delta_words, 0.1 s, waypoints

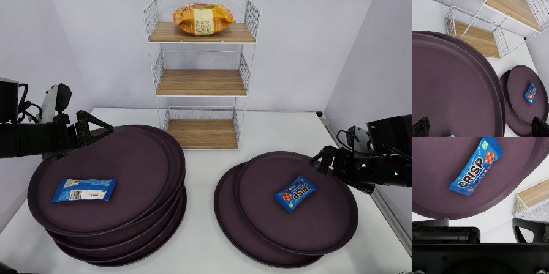R 325 423 355, -21 74 63, -91 -39 16, 95. L -245 312 355, 51 52 69, 82 -54 -19, 95. Camera 589, 1 66 75, 100 -1 0

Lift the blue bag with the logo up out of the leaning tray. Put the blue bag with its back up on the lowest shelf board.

R left 13 down 14 away 1 cw 6 tipright 3 L left 18 down 16 near 14 tipaway 3 cw 10 tipleft 5
